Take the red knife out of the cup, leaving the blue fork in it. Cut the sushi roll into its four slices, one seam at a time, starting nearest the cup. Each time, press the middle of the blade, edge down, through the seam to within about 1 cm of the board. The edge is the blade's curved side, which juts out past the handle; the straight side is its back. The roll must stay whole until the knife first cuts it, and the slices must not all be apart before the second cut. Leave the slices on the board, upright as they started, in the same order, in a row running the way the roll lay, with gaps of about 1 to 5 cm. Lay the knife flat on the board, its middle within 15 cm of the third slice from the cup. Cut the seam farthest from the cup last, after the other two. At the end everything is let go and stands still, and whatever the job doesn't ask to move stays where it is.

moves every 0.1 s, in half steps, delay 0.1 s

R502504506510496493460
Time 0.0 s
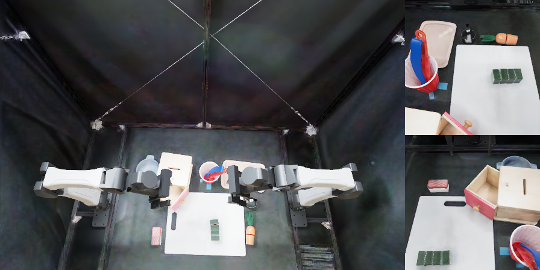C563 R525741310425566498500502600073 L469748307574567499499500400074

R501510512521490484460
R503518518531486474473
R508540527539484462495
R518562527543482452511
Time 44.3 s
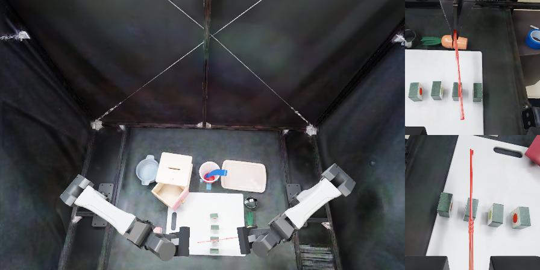C563 R539782276430572500484485598006 L485765262575566497498498400030

R449494549521446524494 L477492513505494504500
R444494545522444526494 L491504512507494502500
R443492541522442526494 L496508511507494502500
R439488539523440527494 L499506508506494501500
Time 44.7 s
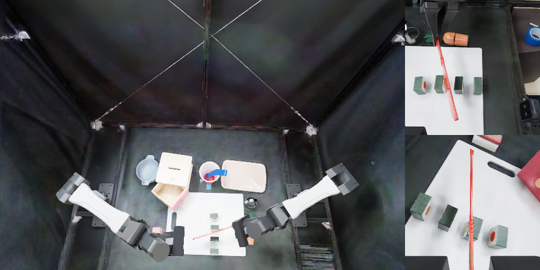C563 R531784287426567494467470590006 L482763263574567498498499400030

R438486537523438527494 L500504507504494499500
R437486536525438529494 L501504504
R438490535526438528494 L501504502
R440502531527438525494 L501504502
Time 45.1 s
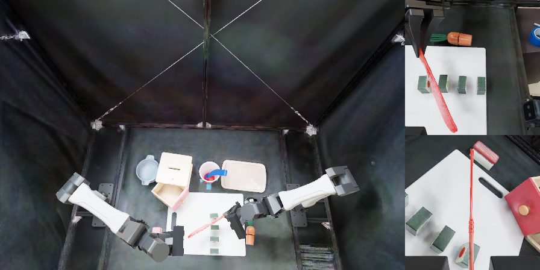C563 R521781297421559485453455575006 L482763263575566500500500400030

R442510529527438522494 L500506500
R447516526526440521494 L500506500
R447516520524442522494 L502506499
R448514515521446521494 L502504499
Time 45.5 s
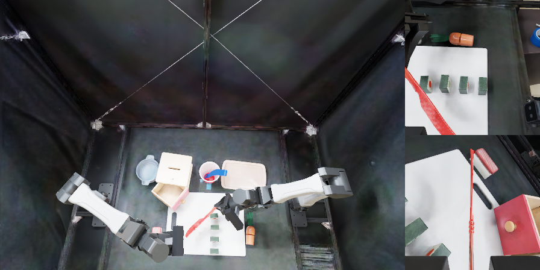C563 R513785306421557475441442556006 L482763264575566501501500400030

R449512512520448523494 L502504499
R449512509517454522494
R446512509514458525494
R452518504510464523494
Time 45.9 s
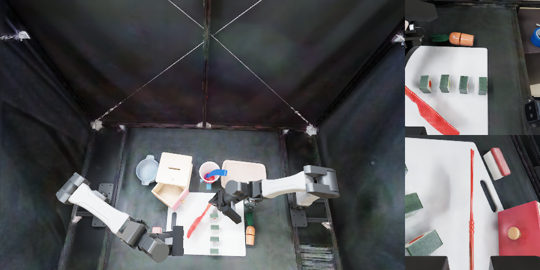C563 R507792310425557466434435538006 L482763264575566501501500400030

R460524500509470521494
R471520495505478519494
R477514493502484516494
R484506492498488514494
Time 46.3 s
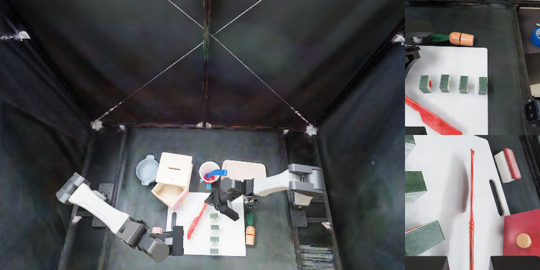C563 R503798311426555461434431529006 L482764264575566501501501400030

R491506494499492511494
R496504495498494507515
R501504494496494505515
R504506495497494502514
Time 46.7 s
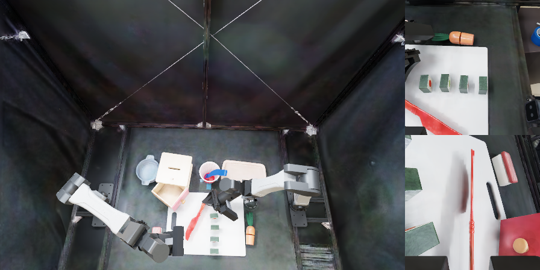C563 R501798311424552460436428527023 L482764264575567501501501400030

R506508495496494501500
R508510494494496499500
R508510494494496499500
R509510496
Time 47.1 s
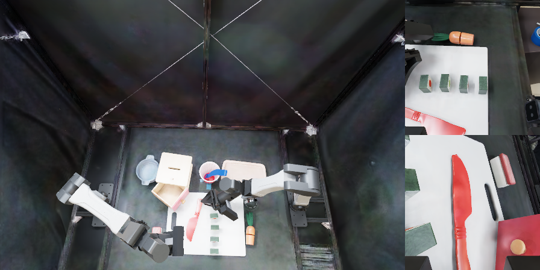C563 R501798311424551459437427526020 L482764264575567501501501400030

R510510497
R522502506498502497500
R532490516498504497500
R540468522491514494500
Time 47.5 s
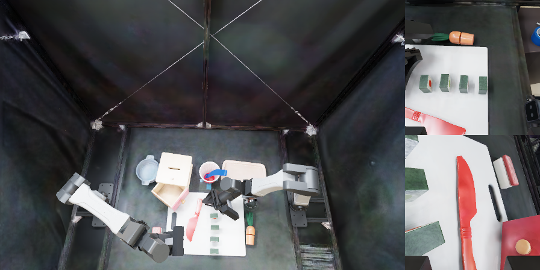C563 R504801311426552458435429528020 L482764264575567501501501400030

R538438524487522493500
R529418518480532490500
R528426514478536484500
R524456512480532480500
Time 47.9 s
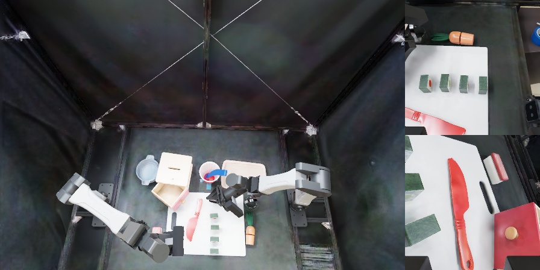C563 R508790314422549461438432539020 L482764264575567501501501400030

R519466511481532479500
R513462510483532481500
R509454511485532484500
R504450509489528489500
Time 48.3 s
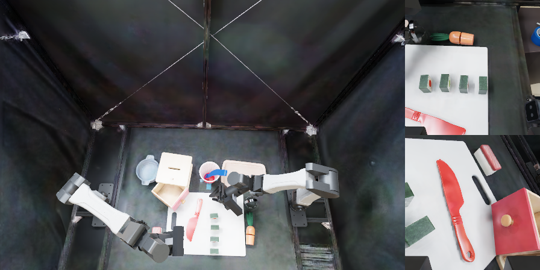C563 R510788316422554467438442552020 L482764264575567501501501400030

R504454505491524492500
R506460501491520492500
R506460498491520492500
R503454498492520493500
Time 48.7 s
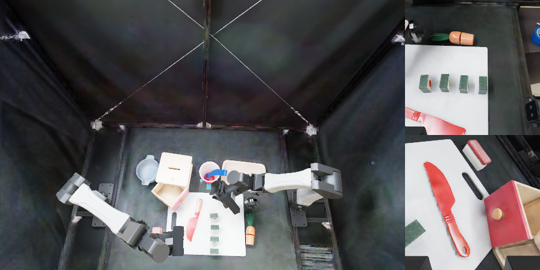C563 R511786317422556471440447560020 L482764264575567501501501400030

R502450496494518495500
R502454499496514498500
R503462500497512500500
R504468499500508500500
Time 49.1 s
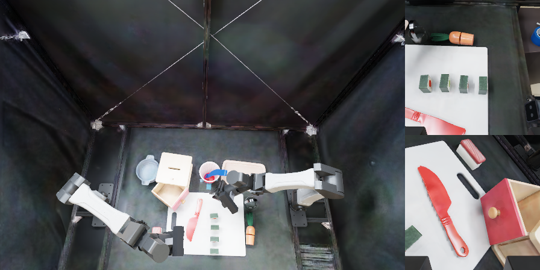C563 R511784317422557473442451565020 L482764264575567501501501400030

R503468498500508500500
R500468497501506502500
R500466497501506502500
R498468497
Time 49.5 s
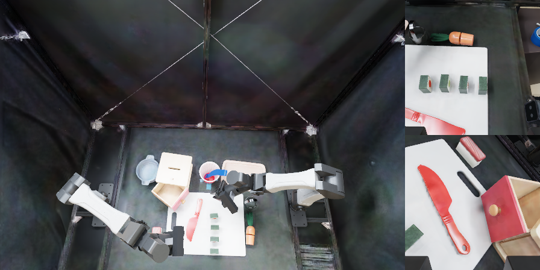C563 R511782317422557474443451566020 L482764264575567501501501400030

R497478500
R500494500
R503506500
R504508499
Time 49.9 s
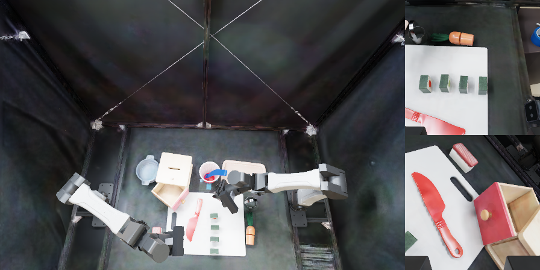C563 R511779317421556476444450567020 L482764264575567501501501400030

R502504499
hold
hold
hold
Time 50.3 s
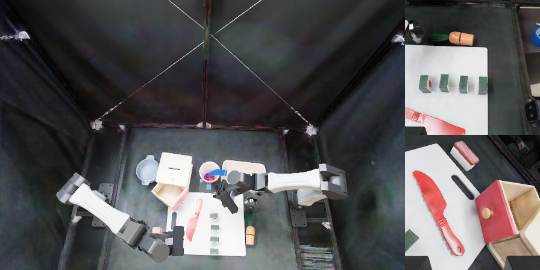C563 R511779317421557476444450567020 L482764264575567501501501400030

hold
hold
hold
hold
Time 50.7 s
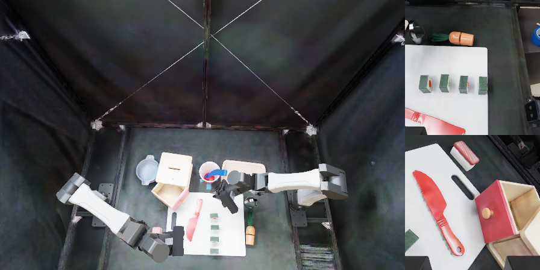C563 R511779317421557476444450567020 L482764264575567501501501400030

hold
hold
hold
hold
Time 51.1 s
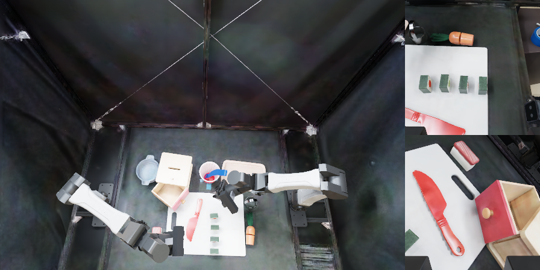C563 R511779317421557476444450567020 L482764264575567501501501400030

hold
hold
hold
hold
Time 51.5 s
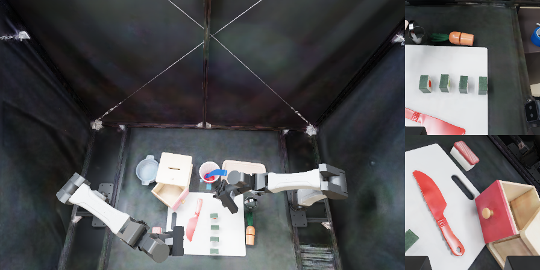C563 R511779317421557476444450567020 L482764264575567501501501400030

done
